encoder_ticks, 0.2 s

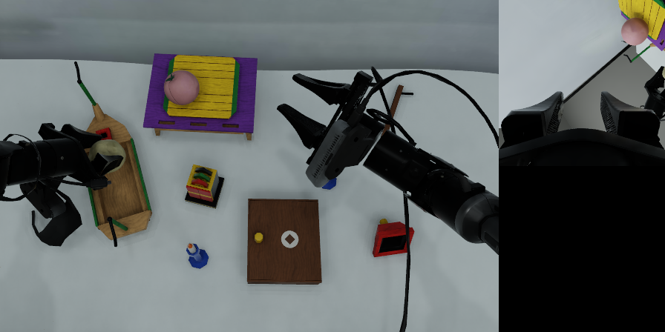R joints 11 119 -67 -50 -57 -16, 472 -29 265, 56 83 -5, -58 35 -74, 41. L joints 11 120 -64 -67 31 -71, 443 286 95, 47 -40 -79, -65 -76 1, 51. Camera 163 18 791, 36 2 -93, 6 -100 0
2169,3397,1281,1474,1396,1862,41,2178,3412,1320,1283,2406,1240,51

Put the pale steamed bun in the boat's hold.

2169,3397,1281,1474,1396,1862,42,2182,3423,1326,1251,2390,1271,46
